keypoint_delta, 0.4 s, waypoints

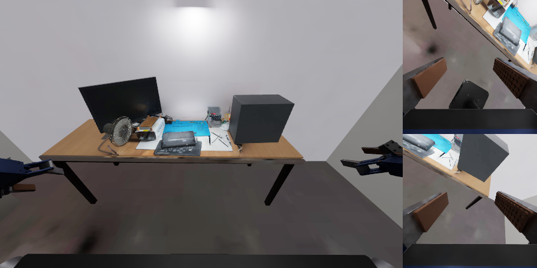R 506 304 313, 0 62 78, 88 -37 30, 75. L -491 368 263, 0 84 54, 81 -31 50, 75. Base. Camera 730, 1 57 82, 100 -1 0

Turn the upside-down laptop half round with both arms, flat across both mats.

R500500500 L500500500500500500501500499 B520506502
